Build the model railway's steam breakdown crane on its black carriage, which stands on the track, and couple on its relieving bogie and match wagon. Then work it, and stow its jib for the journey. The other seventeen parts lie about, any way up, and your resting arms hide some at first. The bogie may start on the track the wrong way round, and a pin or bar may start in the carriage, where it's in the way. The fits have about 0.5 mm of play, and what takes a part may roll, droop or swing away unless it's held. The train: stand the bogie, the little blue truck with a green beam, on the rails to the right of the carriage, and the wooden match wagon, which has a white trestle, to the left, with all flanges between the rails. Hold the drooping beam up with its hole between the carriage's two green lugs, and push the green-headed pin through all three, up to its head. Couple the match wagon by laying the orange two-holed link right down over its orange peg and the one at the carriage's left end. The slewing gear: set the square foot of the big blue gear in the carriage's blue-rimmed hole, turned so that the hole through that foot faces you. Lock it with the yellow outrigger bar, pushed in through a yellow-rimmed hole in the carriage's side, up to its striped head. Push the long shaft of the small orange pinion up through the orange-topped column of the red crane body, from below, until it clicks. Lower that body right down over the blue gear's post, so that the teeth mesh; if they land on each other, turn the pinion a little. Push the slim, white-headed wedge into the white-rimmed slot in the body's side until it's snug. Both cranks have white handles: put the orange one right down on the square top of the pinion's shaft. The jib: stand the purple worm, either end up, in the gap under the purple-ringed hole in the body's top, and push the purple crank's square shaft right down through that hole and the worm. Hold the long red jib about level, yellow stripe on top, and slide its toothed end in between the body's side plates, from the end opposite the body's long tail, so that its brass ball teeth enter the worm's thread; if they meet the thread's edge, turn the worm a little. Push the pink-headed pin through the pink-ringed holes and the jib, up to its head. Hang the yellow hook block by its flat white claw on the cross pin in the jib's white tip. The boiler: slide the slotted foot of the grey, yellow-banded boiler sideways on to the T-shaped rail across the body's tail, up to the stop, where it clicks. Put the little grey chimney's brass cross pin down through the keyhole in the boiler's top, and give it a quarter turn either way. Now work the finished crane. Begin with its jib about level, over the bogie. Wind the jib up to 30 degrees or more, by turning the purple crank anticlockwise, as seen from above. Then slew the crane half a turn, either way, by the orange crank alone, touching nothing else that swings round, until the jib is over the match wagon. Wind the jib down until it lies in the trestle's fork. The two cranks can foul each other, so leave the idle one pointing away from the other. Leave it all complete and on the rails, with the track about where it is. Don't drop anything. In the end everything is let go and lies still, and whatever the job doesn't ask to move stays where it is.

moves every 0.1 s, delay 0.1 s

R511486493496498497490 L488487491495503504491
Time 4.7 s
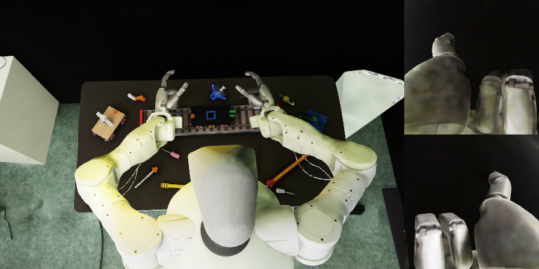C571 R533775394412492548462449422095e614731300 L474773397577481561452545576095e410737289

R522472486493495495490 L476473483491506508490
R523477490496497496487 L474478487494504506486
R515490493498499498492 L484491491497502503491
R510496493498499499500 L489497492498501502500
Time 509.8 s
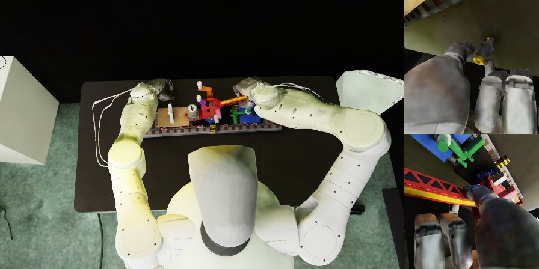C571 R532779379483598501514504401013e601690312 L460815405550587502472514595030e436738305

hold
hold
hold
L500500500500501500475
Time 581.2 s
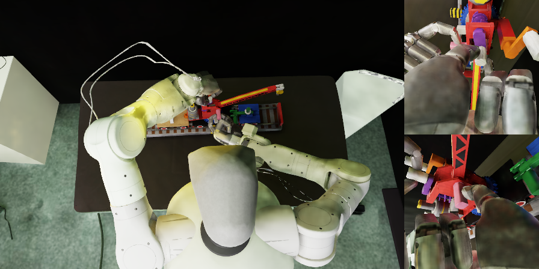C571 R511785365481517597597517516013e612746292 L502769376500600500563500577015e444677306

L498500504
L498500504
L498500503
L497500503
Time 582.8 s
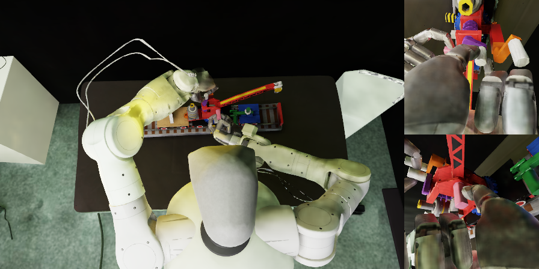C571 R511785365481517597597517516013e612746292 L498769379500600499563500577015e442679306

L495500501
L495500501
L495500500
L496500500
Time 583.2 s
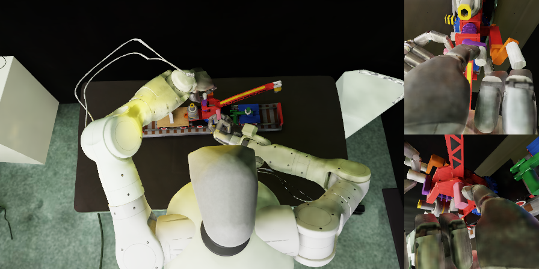C571 R511785365481517597597517516013e612746292 L496769379500600500563500577015e441679306

L496500500
L496500500
L496500499
L496500499
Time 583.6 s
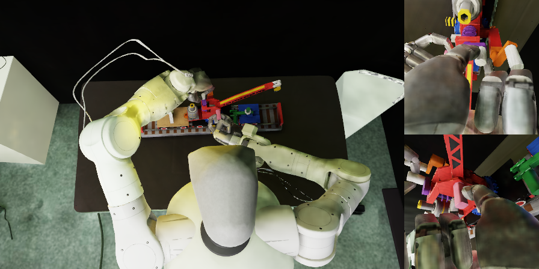C571 R511785365481517597597517516013e612746292 L495769379500600500563500577015e440678306

L496499499
L496500499
L497500499
L497500498
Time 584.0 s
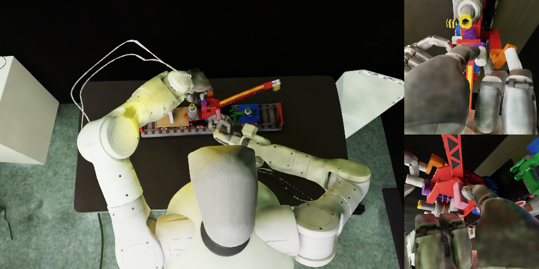C571 R511785365481517597597517516013e612746292 L494769378500600500563500577015e439678305

L497500497
L497500497
L497500498
L497500498
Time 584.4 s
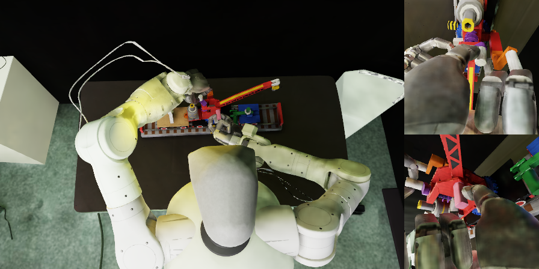C571 R511785365481517597597517516013e612746292 L493769377500600500563500577015e438677304

L498500497
L498500497
L498500497
L498500496
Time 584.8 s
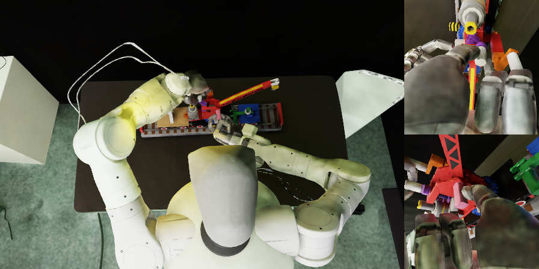C571 R511785365481517597597517516013e612746292 L492769376500600500563500577015e437677304

L499500496
L499500497
L499500497
L500500496
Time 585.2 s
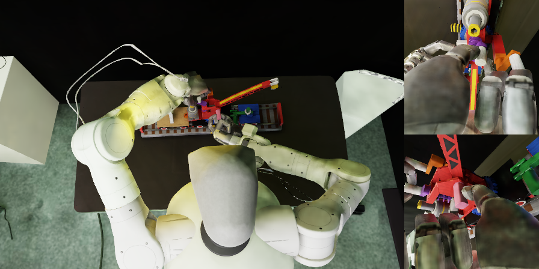C571 R511785365481517597597517516013e612746292 L491769375500600500563500578015e437676303

L500500496
L500500496
L500500496
L500500497
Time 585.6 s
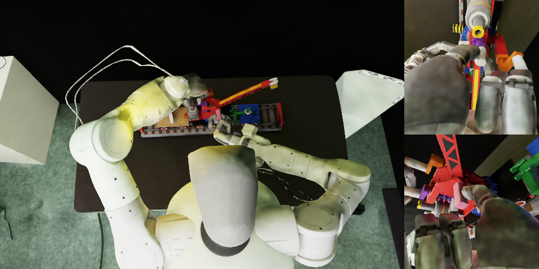C571 R511785365481517597597517516013e612746292 L491769373499600500563501578015e436675303

hold
hold
hold
hold
R500500500500500500514 L501500500500500500514
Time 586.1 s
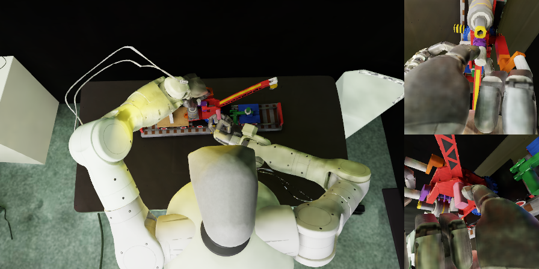C571 R511785365481517597597517516013e612746292 L491769373500600500563500577015e436675302

hold
R500500500500500500496 L500500500500500500494
R500500500500500500489 L500499500500499500488
R500500500500500500495 L500499500500499500494
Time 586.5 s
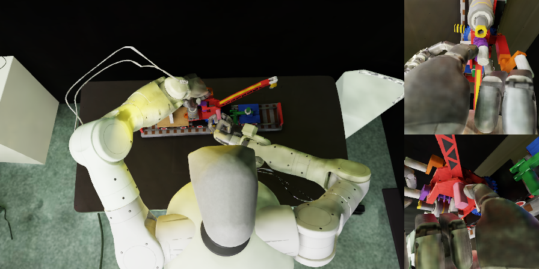C571 R511785365481517597597517516013e612746292 L491769373500600500563501577014e436675302

hold
hold
hold
R500500500500500500511 L499500501500500500511
R501499499500500500511 L498499501500500500511
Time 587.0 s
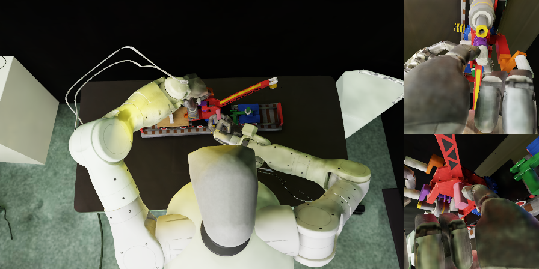C571 R511785365481517597597517516015e612746292 L491769373500600500563500578016e436675302

R501498498500500500513 L498499501500501500513
R501498498500500500509 L497499501500501500510
R501499499500500500505 L498499500500500500505
hold
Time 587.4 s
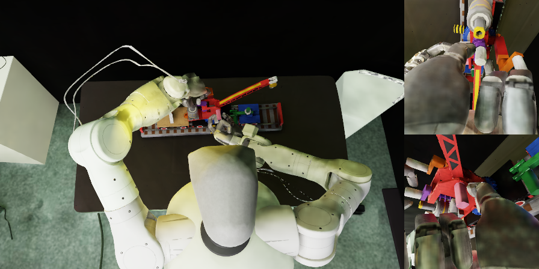C571 R512784364481517597597517516027e613746291 L490769373499600500563501578028e435675302

R500498496 L501496500
R500495492 L501491500
R502491487 L501484500
R503489483 L500480500
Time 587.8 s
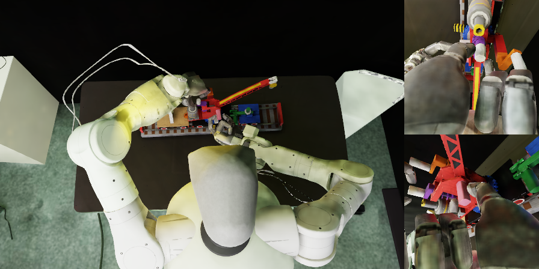C571 R512782361481517597597517516027e614745290 L490765373499600500563501578028e435673301

R502494490 L500487500
R501499497e502502495 L501496499
Re500503496 L501500499
hold
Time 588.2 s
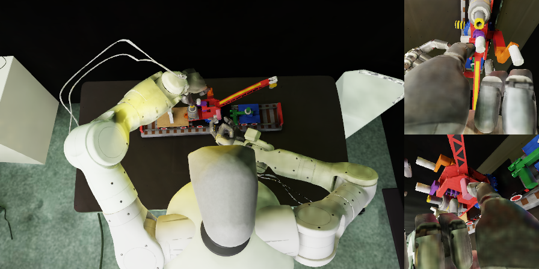C571 R513780359481517597597517516027e616745289 L490762373499600500563501578028e435671300

hold
hold
R500501497500499500481 L502497504499497498500
R500501495500499500481 L503493509498493497500
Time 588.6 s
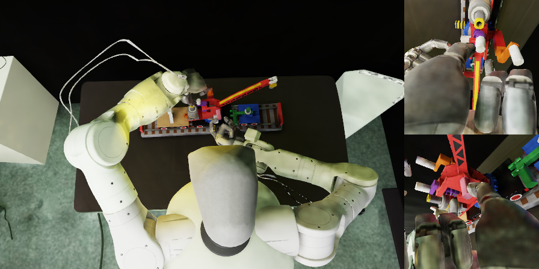C571 R513780358481517597597517517020e616745288 L491761374501600499562500579028e435672300

R501502495500500500492 L502492511498491497500
R501502496 L502494508498493497500
R500502498 L502496509499494497500
R500502500 L502497511499495498500
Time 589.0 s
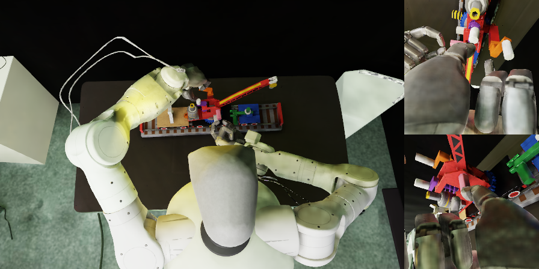C571 R513781357480517597597517517009e616745288 L491758378506600497553500585028e435673301

R500502500 L503497511499495498500
R500502500 L503498509499496498500
R499502500 L502499508499496499500
L502499507499497499500
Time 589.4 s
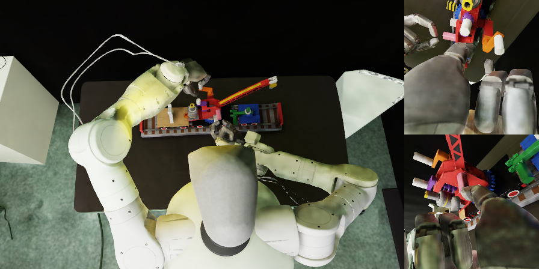C571 R513782357480517597597517517009e616745288 L492757382508600496547500588028e436674302

R500501500 L502498507499497499500
R500501500 L502498506499497499500
R500501500 L502499504
R500501501500500500490 L501501504500498499500
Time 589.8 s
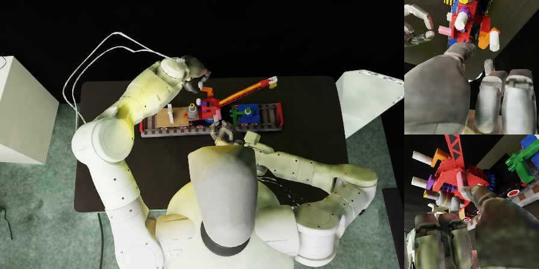C571 R512782357480517597597517517009e616746288 L493757385510599495544500590028e437675303

R500502501500500500490 L501502505499496498500
R499502500 L500501505499496498500
R499502500 L500501504499497499500
L500501504499497499500
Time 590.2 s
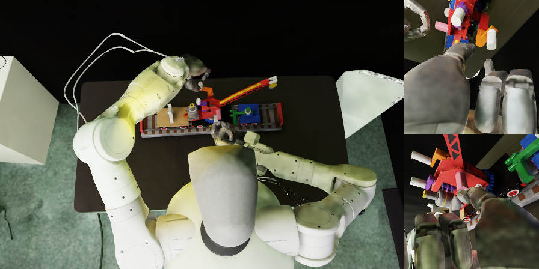C571 R512783357481517597597517517000e616746288 L493757387513599494539500592028e437677304

R500502500 L501501503499497499500
R499502500 L501501503500497499500
R499502500 L501501504500497499500
L501501504499498499500
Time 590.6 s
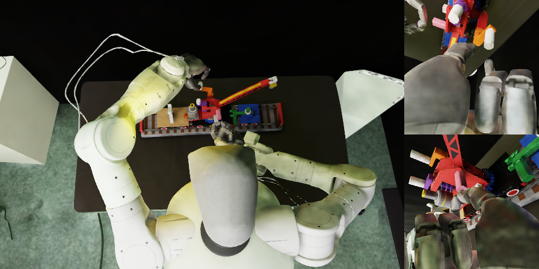C571 R512783357481517597597517517000e615746288 L493757388515599494535500594028e438677304

R500502500 L500501503499498499500
L500501502
R499502501
R499503502
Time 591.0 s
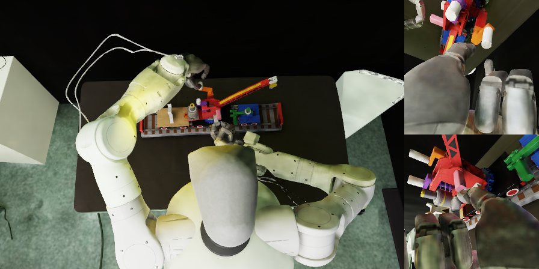C571 R512784357481517597597517517000e615746288 L493758389516599494534501594028e438678305

R500503502
R500503501
R500502501
hold
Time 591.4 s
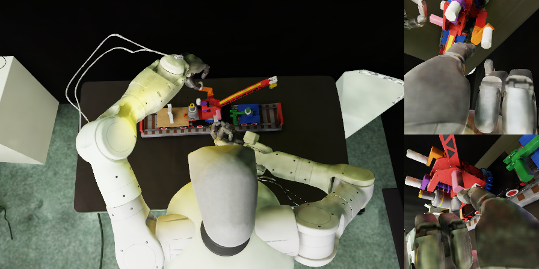C571 R512785358481517597597517517000e615747288 L493758389516599494534501594028e438678305

hold
hold
L500502500
L500503500
L500504500500499500500
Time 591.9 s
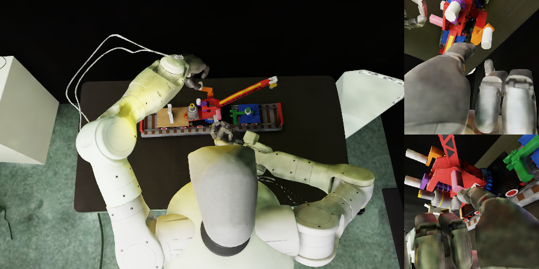C571 R512785358481517597597517517000e615747288 L493758389516598493534501594028e438679305

L500504501
L500504500
L500503500
L499504500
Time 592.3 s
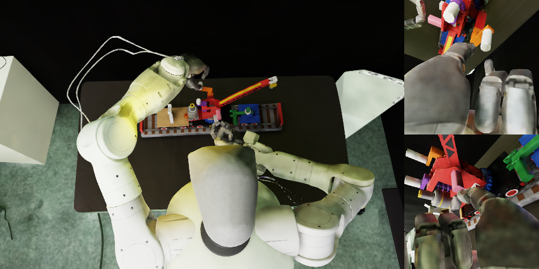C571 R512785358481517597597517517000e614747288 L493760389516598494533501594028e438679305

L499504501
L499504501
L500503500
L500503500
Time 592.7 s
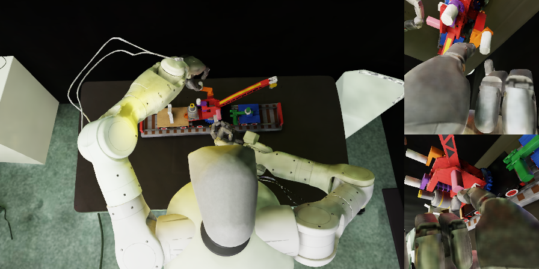C571 R512785358481517597597517517000e614747288 L493761389516598494533501595028e438680306

L500504500
L499504500
L499504500
L499504501
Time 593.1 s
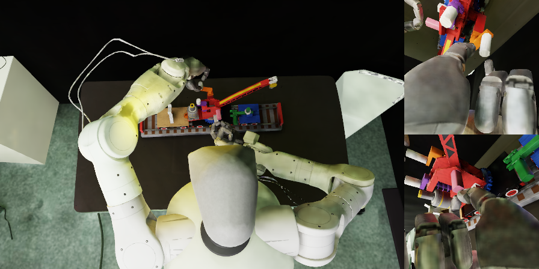C571 R512785358481517597597517517000e614747288 L493763389516598494533501594028e438681306

L499504501
L500504500
L500504500
L499504500
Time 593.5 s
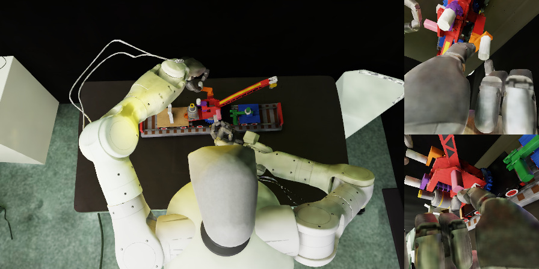C571 R512785358481517597597517517000e614747288 L493764389516598494533501594028e438682307

L499503500
L499502500
L499503501
L500504501
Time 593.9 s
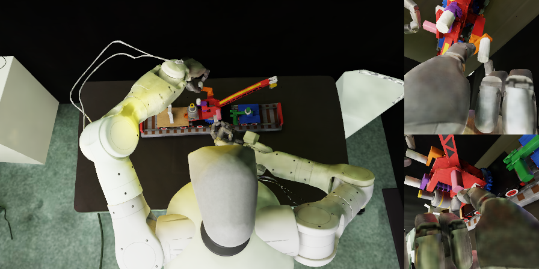C571 R512785358481517597597517517000e614747288 L493765389516598494533501595028e438682307

L500504500
hold
hold
hold
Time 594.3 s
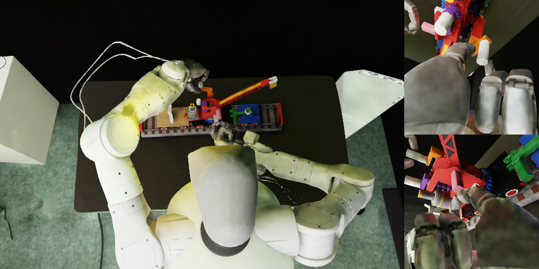C571 R512785358481517597597517517000e614747288 L493766389516598494533501594028e439683307

hold
L499500500500500500477
L500500500500500500477
L500500500500500500494
L500500500500500500495
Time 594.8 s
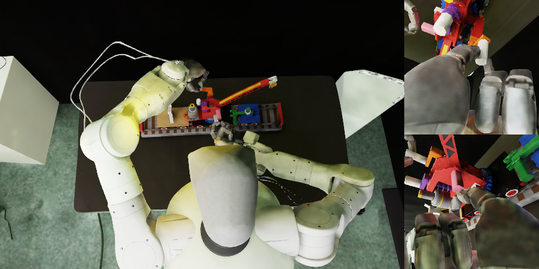C571 R512785358481517597597517517000e614747288 L493766389516598494533501594014e438683307

L500500500500500500495
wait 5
R499500501
R499500502
R500500503
R500500503
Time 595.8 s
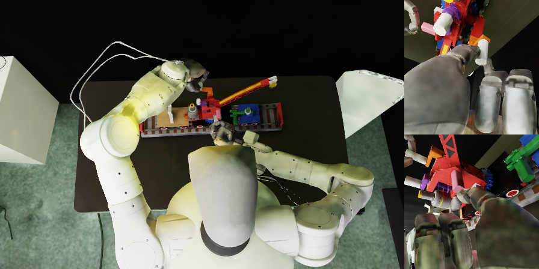C571 R512785358481517597597517517000e614747288 L493766389516598494533501594014e438683307

R500500503
R499500504
R499500504
R500500503
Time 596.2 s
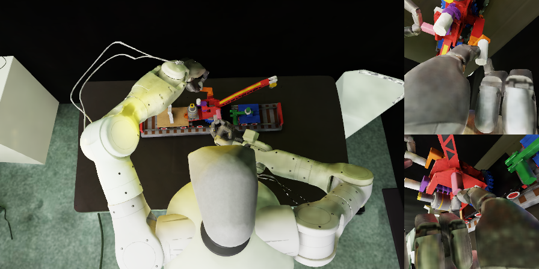C571 R512785360481517597597517517000e614747289 L493766389516598494533501594014e438683307

R500500503
R499499503
R500499502
hold
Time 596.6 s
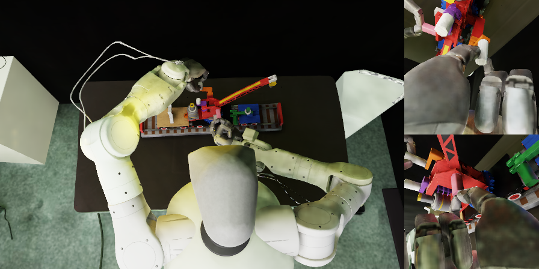C571 R511785361480517597597517517000e613747289 L493766389516599494533501595014e438683307

hold
hold
R502501495500499499514
R505502490499498499509
R506504487499498499506
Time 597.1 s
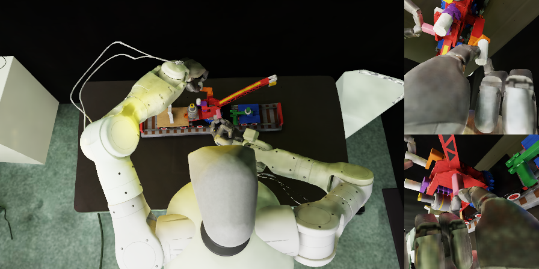C571 R512785359479517596597516518008e615746288 L493766389516599494533501595014e438683307

R505503487499498499500
R507504489499498499520
R510506492500498499520
R511507493500498498510
